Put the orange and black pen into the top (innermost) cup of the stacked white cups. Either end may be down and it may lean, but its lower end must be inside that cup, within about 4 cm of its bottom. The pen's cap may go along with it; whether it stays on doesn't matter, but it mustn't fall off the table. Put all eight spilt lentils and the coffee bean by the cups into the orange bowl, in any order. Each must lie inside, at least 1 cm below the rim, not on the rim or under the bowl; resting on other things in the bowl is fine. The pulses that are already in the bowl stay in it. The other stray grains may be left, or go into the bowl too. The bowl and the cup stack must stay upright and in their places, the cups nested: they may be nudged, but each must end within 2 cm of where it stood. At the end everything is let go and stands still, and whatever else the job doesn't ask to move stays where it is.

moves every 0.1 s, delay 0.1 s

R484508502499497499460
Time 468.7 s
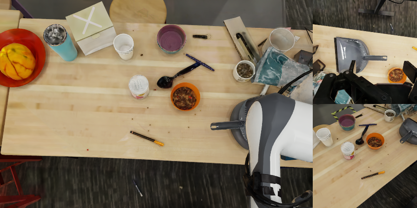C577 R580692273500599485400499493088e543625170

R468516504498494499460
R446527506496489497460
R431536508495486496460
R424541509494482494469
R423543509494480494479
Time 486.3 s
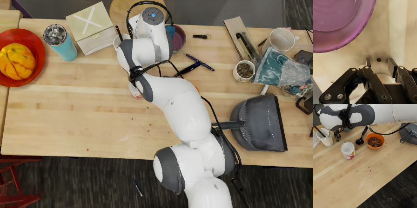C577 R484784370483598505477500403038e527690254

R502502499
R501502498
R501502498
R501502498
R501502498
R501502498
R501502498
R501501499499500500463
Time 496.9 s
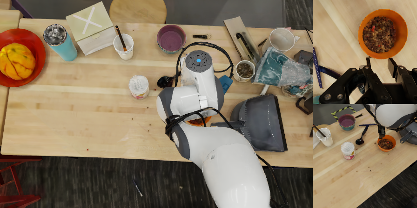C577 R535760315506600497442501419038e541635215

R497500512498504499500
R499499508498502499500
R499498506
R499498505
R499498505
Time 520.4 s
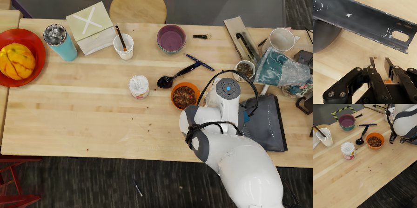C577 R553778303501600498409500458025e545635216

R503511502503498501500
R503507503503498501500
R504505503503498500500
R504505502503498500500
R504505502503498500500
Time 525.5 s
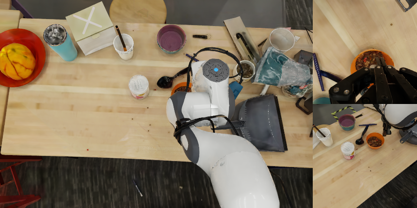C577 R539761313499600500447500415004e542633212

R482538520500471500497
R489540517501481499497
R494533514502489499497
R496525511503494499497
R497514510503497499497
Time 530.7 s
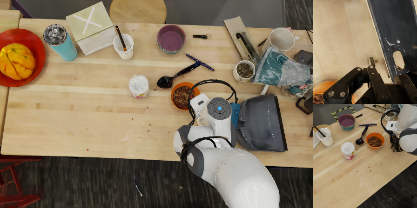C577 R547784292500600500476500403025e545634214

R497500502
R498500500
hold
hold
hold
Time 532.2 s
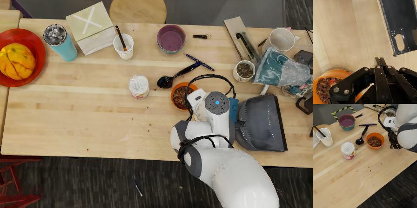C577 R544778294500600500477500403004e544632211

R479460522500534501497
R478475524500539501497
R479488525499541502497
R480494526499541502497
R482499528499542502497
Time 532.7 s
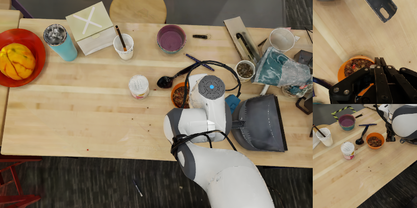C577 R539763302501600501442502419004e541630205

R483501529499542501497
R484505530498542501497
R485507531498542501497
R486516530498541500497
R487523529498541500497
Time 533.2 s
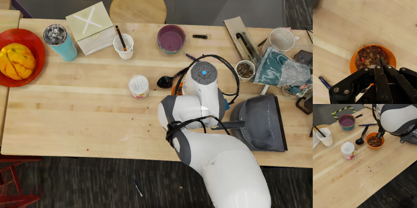C577 R533763313499600501406500465004e541634213

R490530522498531500497
R492534516499521499497
R496529512500512499497
R497522509501506499497
R499511507501503499497
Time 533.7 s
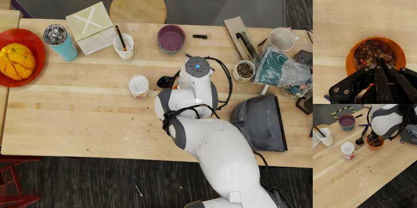C577 R530773318499600499400499496004e540640223

R499503506
R499499505
R499498505
R499498504
R499499503
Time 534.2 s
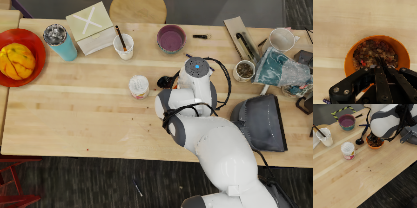C577 R530776319499600499400499498004e540641225

hold
hold
hold
hold
hold
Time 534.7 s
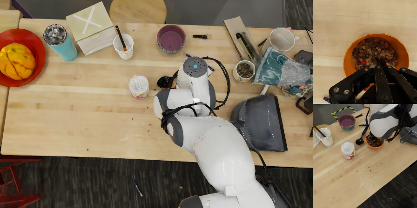C577 R529776320500600500400500498004e539641225

hold
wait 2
R499491499500500500521
R499481498500500500521
R494466486500500500518
R490452473499500500508
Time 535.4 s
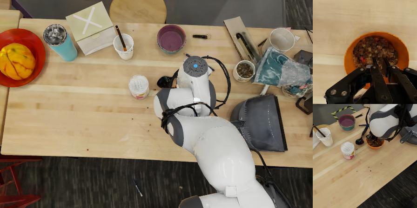C577 R529775321500600501400500498021e539640224

R482455452
R475463434
R471480421
R470492415
R474510420
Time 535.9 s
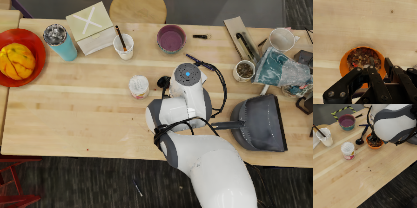C577 R522764308501600500400501497025e537633212

R477524428
R485536445
R490543460
R496538476
R498534486
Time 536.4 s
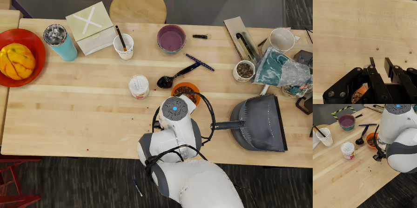C577 R515774287501600500400501498025e534630205

R499525493
R499517496
R500510497
R501506497
R501504498
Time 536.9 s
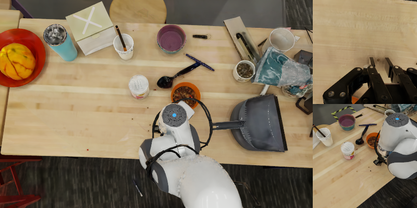C577 R514783285500600500400500498025e534633211

R501503498
R501503498
R501503498
R501502498
R501502498
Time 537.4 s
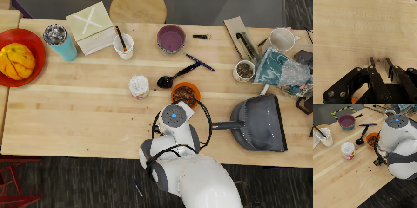C577 R514784285500600500400500498025e534633211

R502501498
R502500498
R502500498
R501500498
R501500498
R501500498
R501500498
R501500498
R501500498
R501500498
R501500498
R501500498
R501500498
R501500498
R501500498
R501500499500500500476
R500500499500500500476
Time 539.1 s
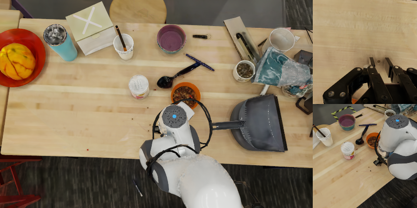C577 R514784285500600500400500498023e534633212

R500501500500500500480
R500501501500500500490
R500489501
R500477501
R501455503
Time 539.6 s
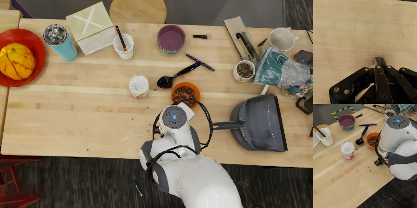C577 R515784285500600500400500498004e534632210

R501435505
R507428519
R512428532
R520448548
R525468559
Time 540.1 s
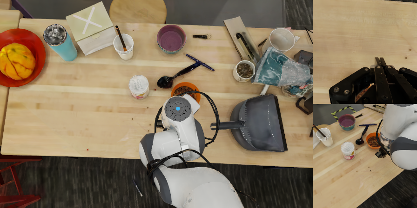C577 R519765289502600501400502499004e535628200

R527491566498498502497
R527508570497498502497
R520527562497498502497
R514540553497498502497
R506544538498497502497
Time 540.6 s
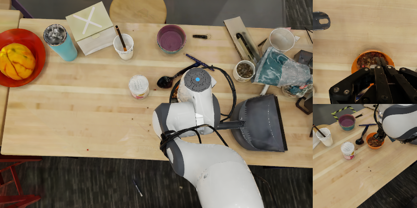C577 R531762308501600501400501501004e538631208

R501542530499497502497
R498532523500497501497
R497522519501497501497
R496510517501497501497
R496503515502498501497
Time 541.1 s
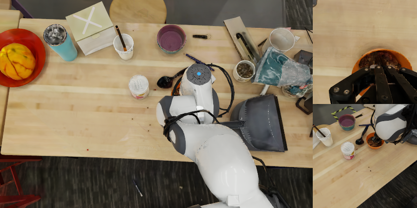C577 R532776313501600499400501500004e539638221

R496498514502498501497
R496497514502498501497
R496498513
R496498512
R497499510
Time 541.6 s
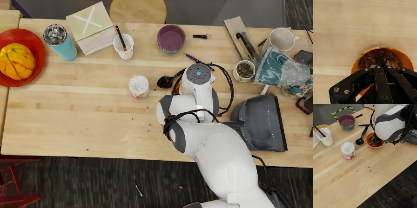C577 R532776314501600500400501500004e539639222

R497501507
R497501504
R497501502
R497501500
R497500499
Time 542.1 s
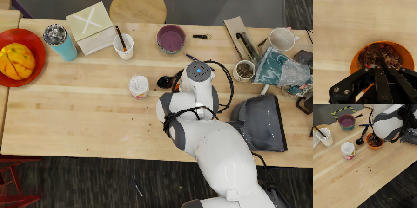C577 R532776317500600501400500498004e539640223

R498499499
R498499499
R498499499
R499499499
hold
hold
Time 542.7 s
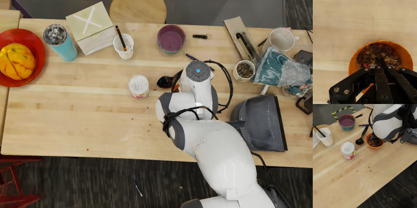C577 R531777317500600500400500499004e539640224

hold
hold
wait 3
R499488498500500500521
R498478497500500500521
R486463489499500500518
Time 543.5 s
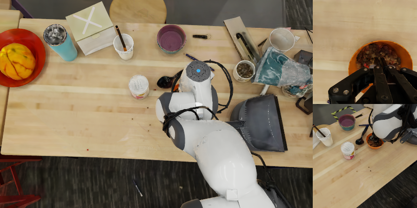C577 R531776317500600501400500499011e539639223

R474451479499500500509
R458458466
R448470455
R443486447
R442497444498502498500
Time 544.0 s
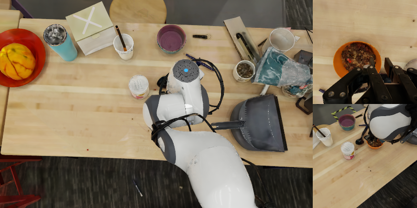C577 R520763313498600501400499497025e536634214

R447512447499502498500
R452524453
R467538465501503498500
R481548476501503498500
R494548488
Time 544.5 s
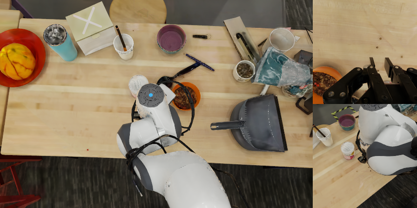C577 R496769294499600499400499497025e531632209

R500545496
R502533500
R503523502
R504513503
R504508503
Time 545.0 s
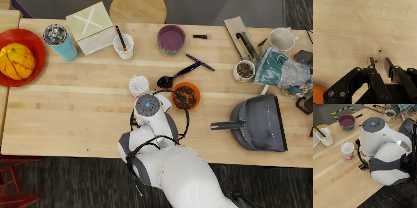C577 R495782291499600499400499497025e529636216

R503506504
R503506503
R503506503
R503506503
R503506503
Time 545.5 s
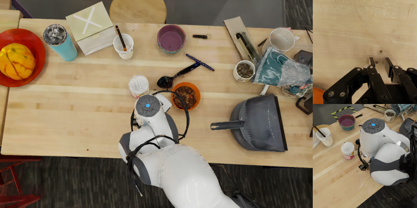C577 R495783292499600499400499498025e529636217

R503506503
R503505503
R503504503
R502503503
R501502502
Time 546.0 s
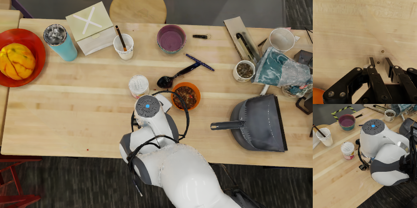C577 R495784292500600500400500498025e529637217

hold
hold
hold
hold
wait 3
R500500498500499500476
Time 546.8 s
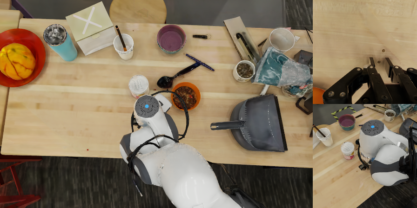C577 R496784292500600500400500499025e528637217

R501500497500499500476
R501500497500499500479
R501500497500500500490
R501490497
R501480497
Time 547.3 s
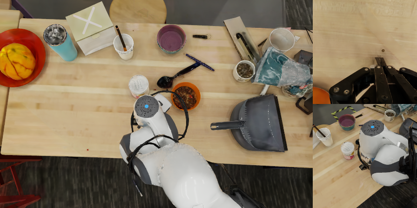C577 R495784293500600500400500498004e528637218

R504459499
R508441501
R520436509
R532439516
R545457524
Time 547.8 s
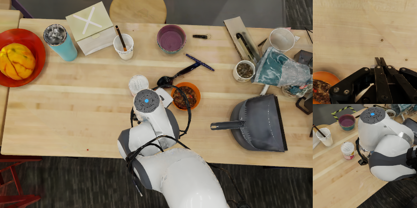C577 R498771296501600502400501499004e530633211

R553475530498499502497
R554489533497499502497
R553496535497498502497
R549503537496498502497
R546507538497498503497
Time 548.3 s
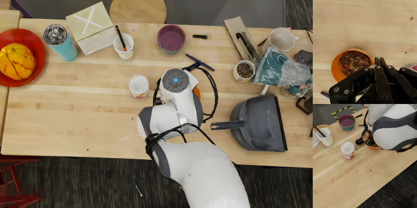C577 R519762309503600503400503500004e535632210

R536519532497499503497
R527528526497499503497
R514533517497499503497
R505534512498498503497
R499526508499498503497
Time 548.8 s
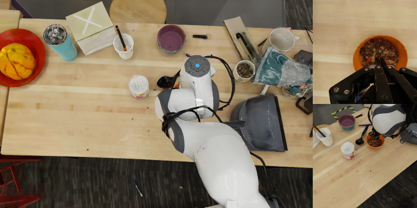C577 R533770318503600501400503500004e538638221

R498519505500498503497
R498509504500499503497
R498502503
R499498503
R499497503
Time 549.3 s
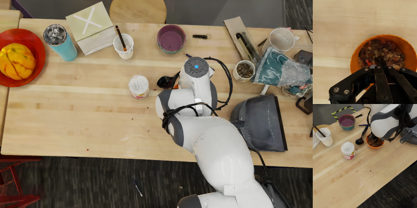C577 R532777319502600500400502499004e538642226

R499498502
R499498501
hold
R498499499
R497500499
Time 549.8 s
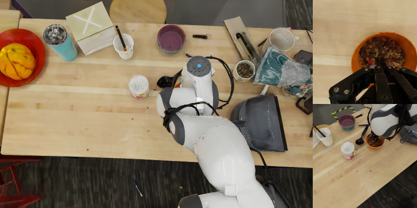C577 R533776320501600500400501499004e538642226

R497500499
R498500499
hold
hold
hold
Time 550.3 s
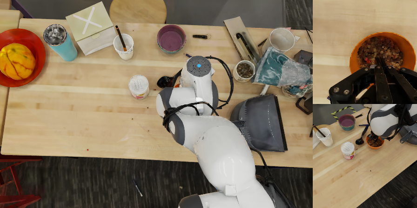C577 R532776320500600500400500498004e539641226

R499491498500500500521
R498481497500500500521
R488468488500500500518
R478456477499500500509
R464461463
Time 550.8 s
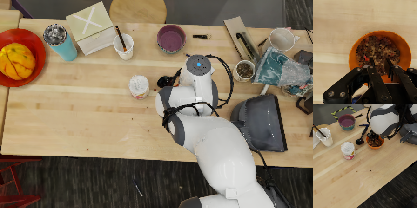C577 R530773320499600500400499498025e538640223

R455470450
R450483442
R449492438
R451496439
R453498442502502498500
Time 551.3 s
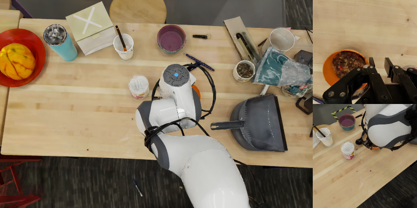C577 R514765308499600499400499496025e535634213

R456509446502503499500
R460519450503503499500
R472532462502503499500
R483541473502502499500
R494540486502502498500
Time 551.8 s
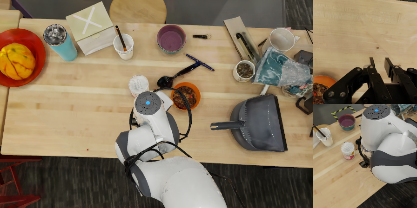C577 R495771289499600498400499497025e530631207

R500537494
R501528498
R502519500
R502511501
R503507502
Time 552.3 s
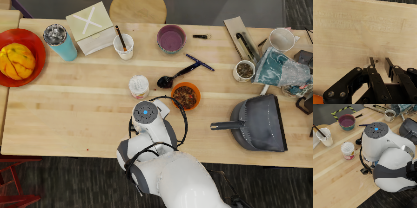C577 R493782286499600498400499498025e529634213

R502504502
R502504502
R502504502
R502504502
R502504502
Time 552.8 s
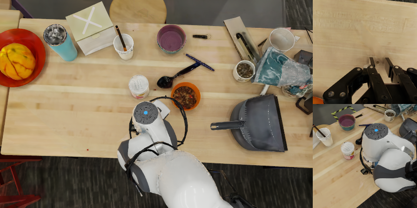C577 R493783286499600498400499498025e528635214

R502504502
R502503502
R501502501
hold
hold
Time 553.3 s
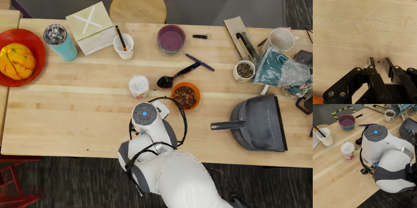C577 R494784286500600500400500498025e528635215

hold
hold
hold
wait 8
R501500499500500500476
R500500499500500500476
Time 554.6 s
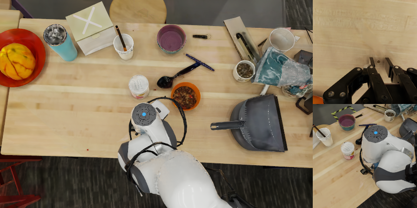C577 R494784287500600500400500499025e528635215

R501501499500500500479
R501501499500500500490
R501489499
R501478499
R503457501
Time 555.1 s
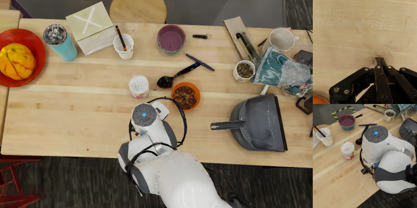C577 R494784287500600501400500498004e528635213

R505437503
R516430513499499501497
R526431523
R538449534499495501497
R546467541498493501497
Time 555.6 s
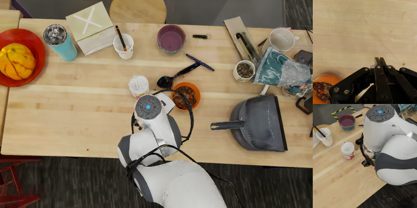C577 R500767291502600502400502499004e531630204

R548483546498491502497
R548492549497489502497
R545500551497489502497
R542506552497489502497
R532518545497491503497
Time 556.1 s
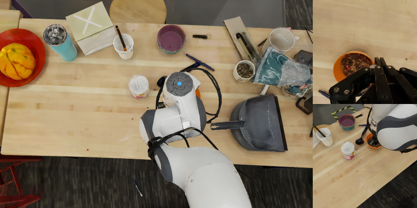C577 R521762306502600503401503489004e535631208

R523528538497492503497
R511533528497494503497
R502533522499496503497
R496525517500497503497
R494517514500498502497
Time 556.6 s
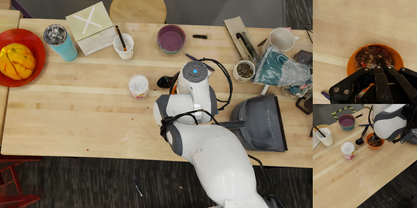C577 R531773314502600500402502482004e538638220

R495506513
R495499513
R495495512
R495494511
R495494510
